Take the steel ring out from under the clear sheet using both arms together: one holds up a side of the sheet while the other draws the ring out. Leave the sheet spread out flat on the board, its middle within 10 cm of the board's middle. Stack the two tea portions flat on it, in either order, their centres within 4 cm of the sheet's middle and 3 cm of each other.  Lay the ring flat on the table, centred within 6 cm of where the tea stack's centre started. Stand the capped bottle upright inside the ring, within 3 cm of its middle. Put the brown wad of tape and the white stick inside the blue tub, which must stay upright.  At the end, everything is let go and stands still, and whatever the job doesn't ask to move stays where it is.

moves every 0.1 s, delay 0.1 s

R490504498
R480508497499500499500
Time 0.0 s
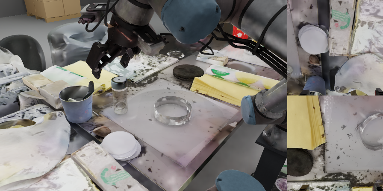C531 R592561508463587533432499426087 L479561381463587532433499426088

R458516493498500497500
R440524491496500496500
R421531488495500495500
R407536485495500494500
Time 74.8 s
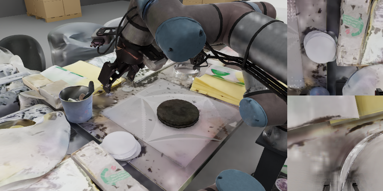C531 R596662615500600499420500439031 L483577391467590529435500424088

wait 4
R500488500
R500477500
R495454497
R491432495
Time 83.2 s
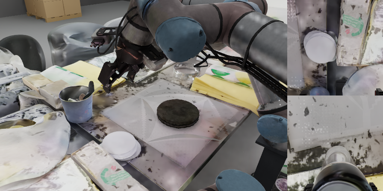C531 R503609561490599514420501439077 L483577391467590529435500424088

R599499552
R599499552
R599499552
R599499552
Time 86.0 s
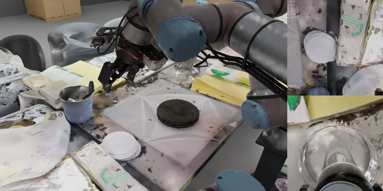C531 R578629601490599513420500439086 L483577391467590529435500424088

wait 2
R499489500
R499478500
R500460499
R500444497
R503430485
R507421472
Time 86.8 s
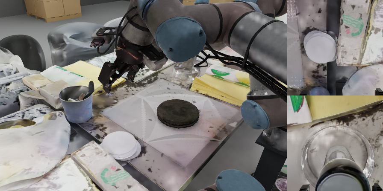C531 R578622601490599513420500439086 L483577391467590529435500424088

R510419458
R513420447
R513432449
R511445454
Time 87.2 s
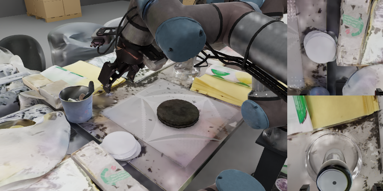C531 R580603593490599513420500439086 L483577391467590529435500424088

R508463467
R505477479
R503487488
R502493494
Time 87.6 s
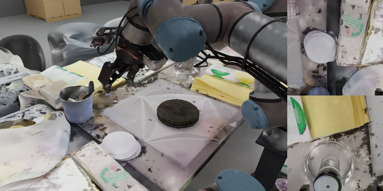C531 R582593584490599513420500439086 L483577391467590529435500424088

R501496496
R500497498
hold
hold
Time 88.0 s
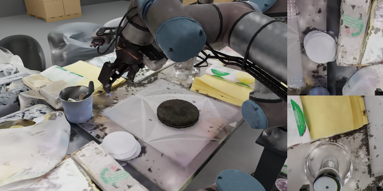C531 R582592583490599513420500439086 L483577391467590529435500424088

hold
hold
hold
hold
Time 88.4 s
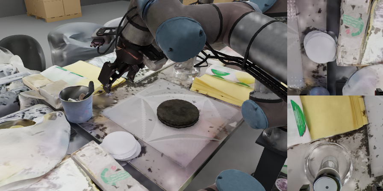C531 R582591582490599513420500439086 L483577391467590529435500424088

hold
hold
hold
hold
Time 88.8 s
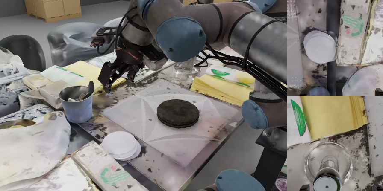C531 R582591583490599513420500439086 L483577391467590529435500424088

hold
hold
hold
hold
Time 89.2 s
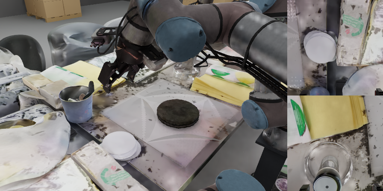C531 R582592583490599513420500439086 L483577391467590529435500424088

done
